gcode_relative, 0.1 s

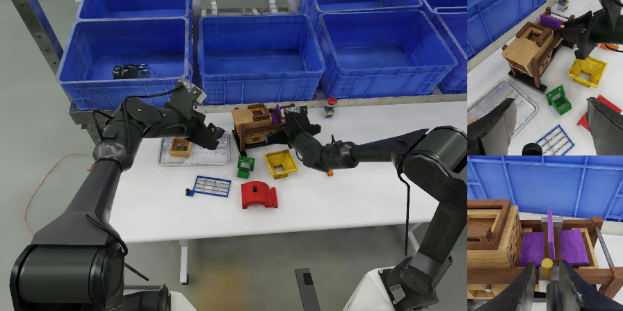R 455 -93 125, 91 13 -38, 15 -99 1, 19. L 335 130 263, 51 -61 -61, -79 -62 -4, 60. Camera -137 126 733, 62 -7 -78, -11 -99 0

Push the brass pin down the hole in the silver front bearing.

T1 G91 G1 X-11.3 Y-0.2 Z1.7 A0.6 B1.0 C0.6 S20.3
T2 G91 G1 X0.3 Y4.8 Z-1.5 A0.1 B0.1 C0.9 S59.9
